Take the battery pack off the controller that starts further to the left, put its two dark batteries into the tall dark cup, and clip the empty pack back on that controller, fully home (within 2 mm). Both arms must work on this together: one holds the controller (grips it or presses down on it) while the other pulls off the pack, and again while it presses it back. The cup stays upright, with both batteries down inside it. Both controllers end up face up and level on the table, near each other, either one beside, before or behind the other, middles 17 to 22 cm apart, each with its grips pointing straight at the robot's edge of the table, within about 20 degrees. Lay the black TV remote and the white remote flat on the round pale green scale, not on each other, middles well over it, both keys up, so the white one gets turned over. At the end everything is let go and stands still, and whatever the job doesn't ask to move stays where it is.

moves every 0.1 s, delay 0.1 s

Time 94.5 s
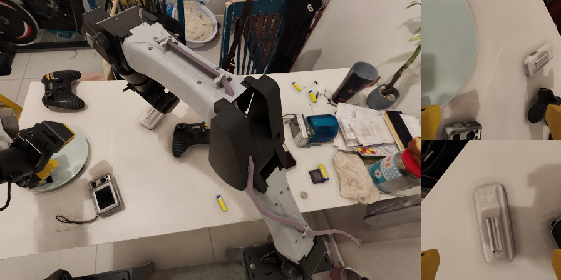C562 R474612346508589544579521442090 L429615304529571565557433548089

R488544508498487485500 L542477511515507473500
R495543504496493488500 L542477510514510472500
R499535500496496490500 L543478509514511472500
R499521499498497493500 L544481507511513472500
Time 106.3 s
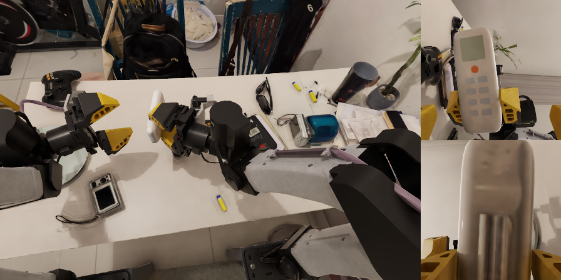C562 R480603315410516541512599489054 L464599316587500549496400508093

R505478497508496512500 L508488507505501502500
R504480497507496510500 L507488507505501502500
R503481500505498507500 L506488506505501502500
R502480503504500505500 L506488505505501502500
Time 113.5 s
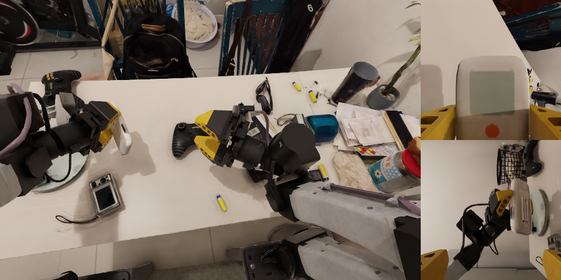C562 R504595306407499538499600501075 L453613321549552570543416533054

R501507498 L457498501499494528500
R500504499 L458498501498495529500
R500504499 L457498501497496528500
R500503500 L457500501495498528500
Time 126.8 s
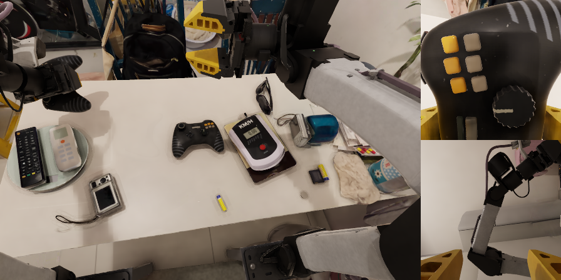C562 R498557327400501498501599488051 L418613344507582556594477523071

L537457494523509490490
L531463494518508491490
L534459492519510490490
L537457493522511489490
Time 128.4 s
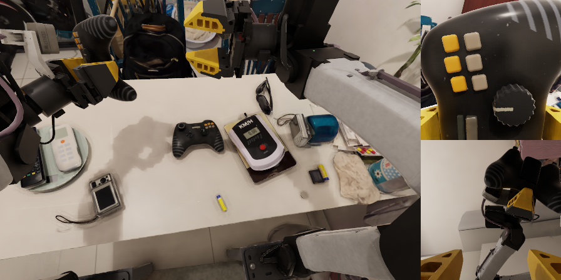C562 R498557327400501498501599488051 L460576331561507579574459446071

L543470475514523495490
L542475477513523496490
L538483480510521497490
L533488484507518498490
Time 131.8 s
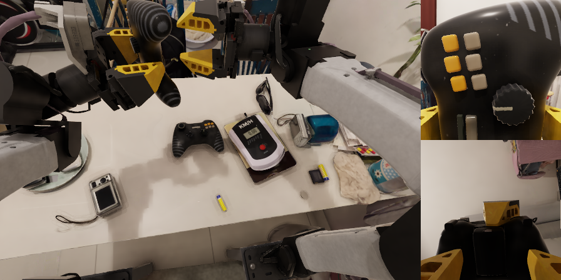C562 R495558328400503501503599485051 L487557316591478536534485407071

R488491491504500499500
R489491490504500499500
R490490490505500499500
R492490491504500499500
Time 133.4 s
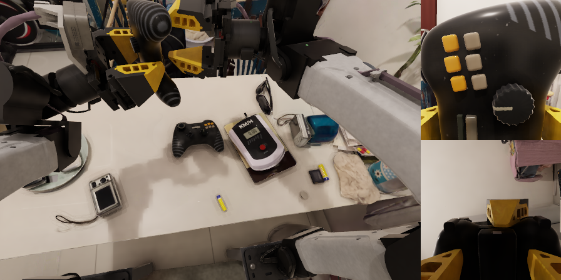C562 R491556325400505502505599489051 L487557316591478536534485407071

hold
R496500497500498500500 L503500499
R493500494 L505499498501502500490
R492500493500497500500 L505500497
R493500494 L504500498
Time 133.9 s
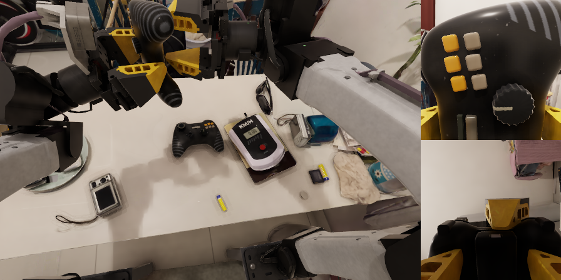C562 R489556324400506501505599489051 L488557316591477535533486407071

R493500494500497500500 L505503498499502501490
R493500493500497500500 L506503498
R492500492499496501494 L507503497498503501490
R491500491499496501494 L508503496499503501490
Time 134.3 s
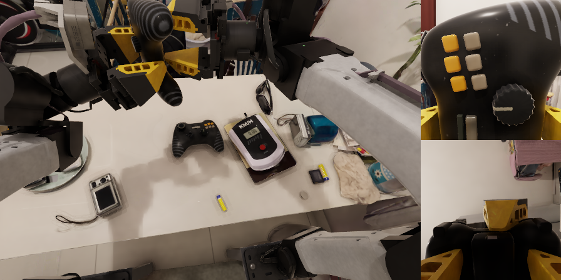C562 R489556324400506501506599489050 L488557316591477536533487407071

R491501490499495500491 L508503496499503501490
R491502489498495500494 L509504495498504501490
R491501489499495500493 L509504495499504501490
R491501489499495500495 L509504495499504501490
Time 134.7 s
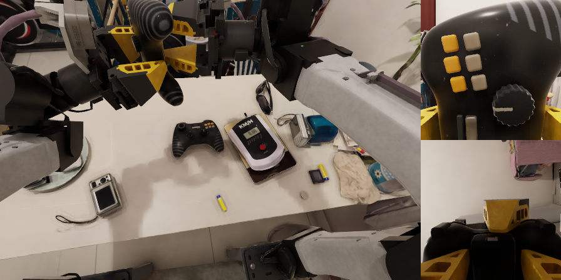C562 R488556324400506501506599490040 L488556316590477536534487407071

R491501489499494501488 L509504495498504501490
R492501489499494501488 L509504495498504501490
R492502490498494500488 L508504495499504501490
R492502489498494500494 L508504495499504501490
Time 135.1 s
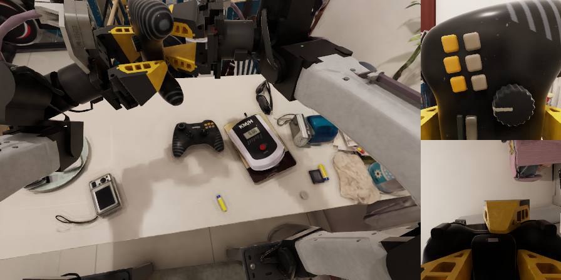C562 R488555324400506502506599490035 L488556316590477536534487407071

R492501489499494501494 L508504495499504501490
R492502489499494501494 L508504495499504501490
R492502489498494501504 L508504495499504501490
R492502489498494500500 L508504495499504502490
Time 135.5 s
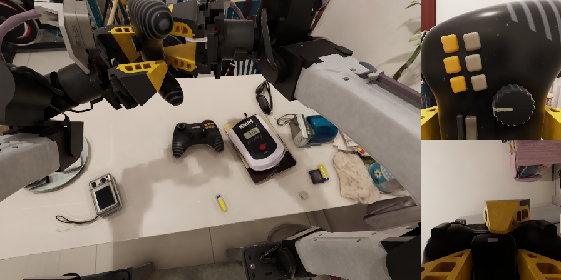C562 R488555324400506502506599490035 L488556316590476536534487407071

R492503489498494500500 L508505495498504502490
R492502489498494500500 L508504495498504502490
R492502489499494501500 L508504495499504501490
R492501489499494501500 L508504495499504501490
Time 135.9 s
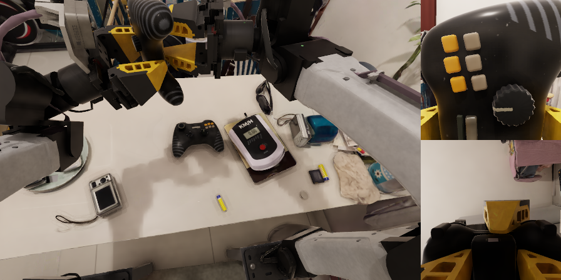C562 R488556324400506502506599490035 L488556316590477536534486407071

R492502489499494501500 L508504495499504501490
R492502489498494501500 L509504495499504502490
R492502489498494501500 L508504495499504502490
R495503492498495500500 L505504496499503502490
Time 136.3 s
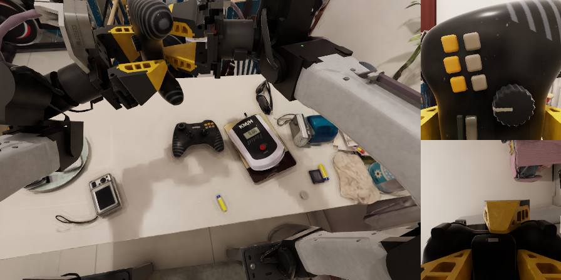C562 R488555324400506502506599490035 L488556316590476536534486407071

R499503495498496500500 L501505498499502502490
R501502498498497501500 L498505500499501502490
R504502500499498501500 L494504501499499501490
R507502502498499501500 L491504503
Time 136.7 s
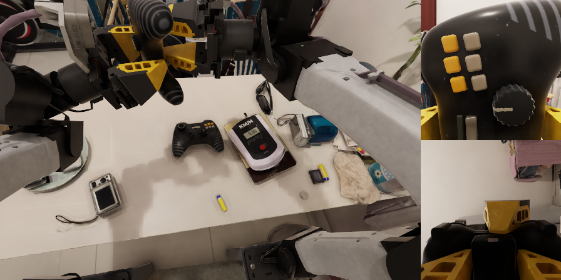C562 R488555324400506502506599490035 L488556316590476536534487407071

R509502505498500501500 L488505504499497501490
R511503506498501500500 L486505505499497502490
R514503509 L482505507499496502490
R528506513497508499500 L482505507499496501490
R541507518496514498500 L483504507499495501490
R547508520496518497500 L482503509499494500490
R544512516496518496500 L488503506499496500490
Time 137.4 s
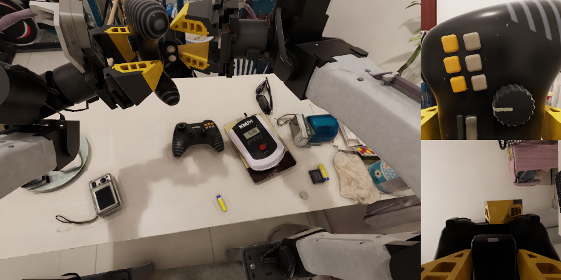C562 R496555327401507509506599487035 L486557316590477536534486407071

R541516513496517496500 L490503505499496500490
R539516514496516496500 L490503505499496500490
R541517515496517495500 L492503504499497500490
R543518514496518495500 L496503503
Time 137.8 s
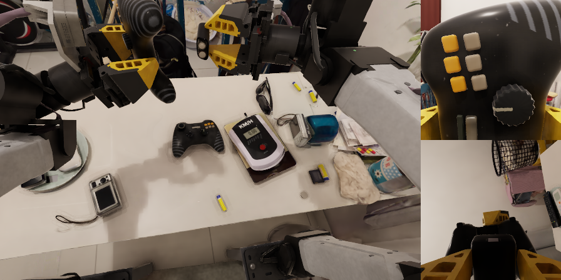C562 R508558330404512527508598482035 L484556317589477539536486408071

R540516513497517495500 L498503502
R541516512496517495500 L499503501
R543518512495517495500 L499502500
R540517512496516495500 L500502500
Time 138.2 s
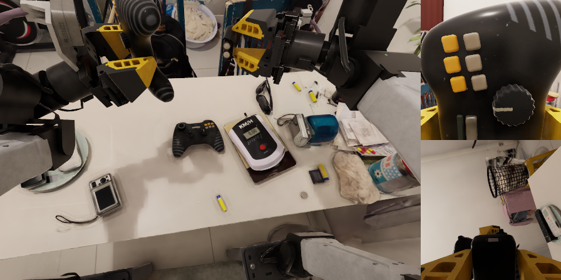C562 R521560333411519543509597477035 L484557318589477540537486408071

R541518512496516495500 L500502500
R543519511495517495500
R540518510495516495500
R541518510495517495500
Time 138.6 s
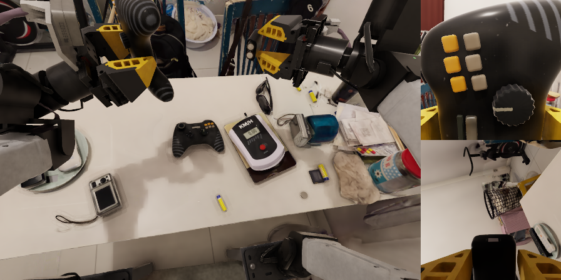C562 R534564337421525556510595471035 L484557318589478540537486408071

R543519510494518495500
R540517509494517496500
R541518509494517496500
R543518509494518496500
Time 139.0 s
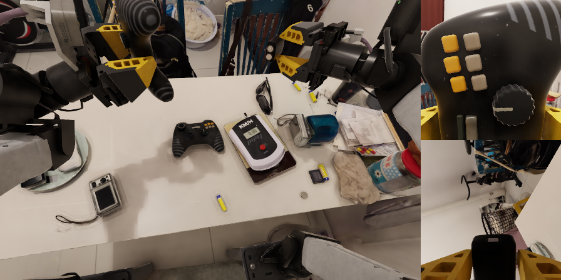C562 R545567339434532568509593464035 L484557318589478540537486408071

R540517508494517496500
R542518508494517496500
R544520509493519497500
R540518508493517497500
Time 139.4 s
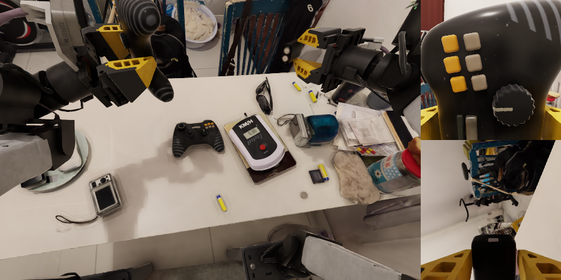C562 R557570341448538576507591459035 L484557318589478540537486408071

R542521509492518498500
R545523510491520498500
R542521511492518499500
R544522511492520499500
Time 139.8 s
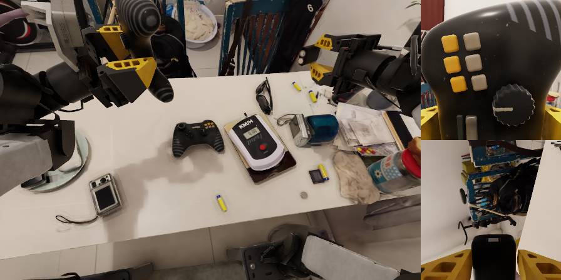C562 R568574342463545582505588454035 L484557318589478540537486408071

R547521512492521499500
R542518511493519500500
R544517512493520500500
R547515513493522499500
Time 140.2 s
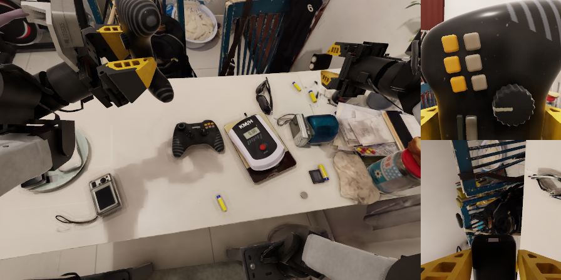C562 R579580344479552582499584446035 L484557318589478540537486408071

R543512512495519499500
R546514511494521498500
R549516512493523498500
R542514510495520499500
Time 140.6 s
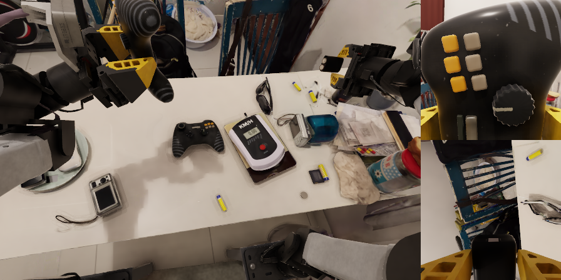C562 R589583347494558581492581442035 L484557318589478540537486408071

R543515509494520499500
R542515509494520500500
R542515509495520499500
R533513505496516500500
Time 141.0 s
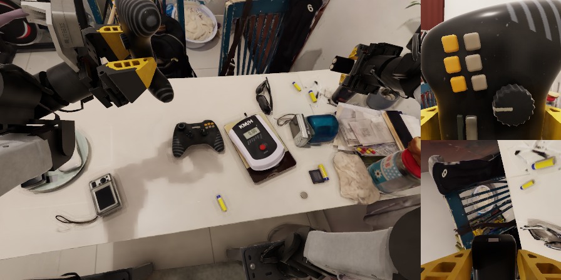C562 R598587349509563577485578439035 L484557318589478540537486408071

R530512504496514501500
R528509505497513501500
R527510504497513501500
R524512503497512501500
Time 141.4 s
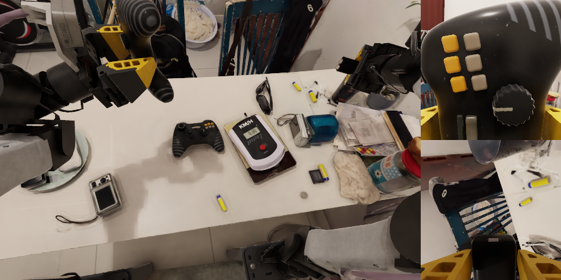C562 R604589351518565574479576438035 L484557318589478540537486408071

R523512502497511501500
R522511502497510501500
R522510502497510501500
R521510502497510501500
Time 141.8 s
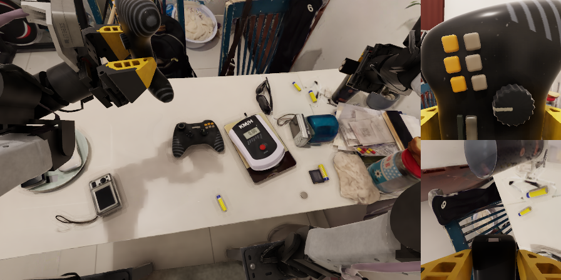C562 R607590351523567571476575438035 L484557318589478540537486408071

R520510502498509501500
R517509501498507502500
R515509500499506502500
R513507500499505502500
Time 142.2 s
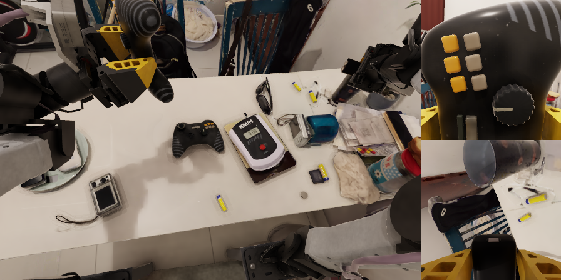C562 R609591352526568569474574438035 L484557318589478540537486408071

R512508500499505502500
R512507501499505502500
R512507501499505502500
R510507500499504501500
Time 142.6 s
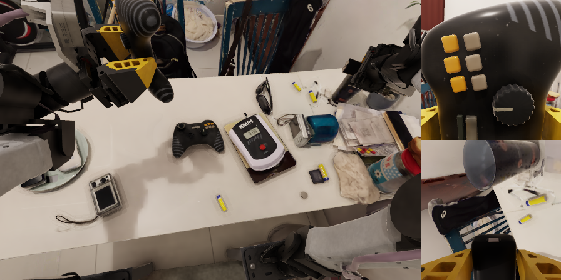C562 R611592352527568568473573438035 L484557318589478540537486408071

R506504500
R503501500
hold
hold
